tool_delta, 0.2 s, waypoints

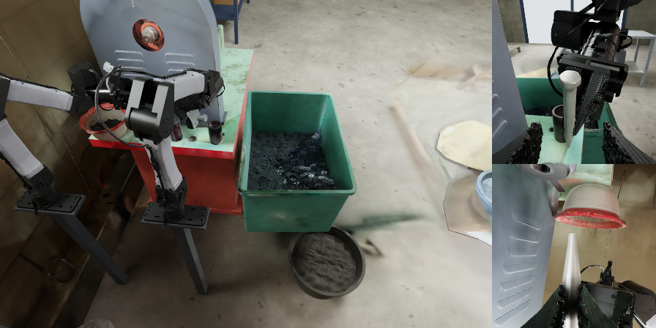R -277 616 814, -83 43 35, -34 11 -93, 11. L -349 565 813, 100 2 -1, -1 1 -100, 45. Camera 1258, 0 75 66, 100 0 0

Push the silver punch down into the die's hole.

R498499499501499499489 L500500500
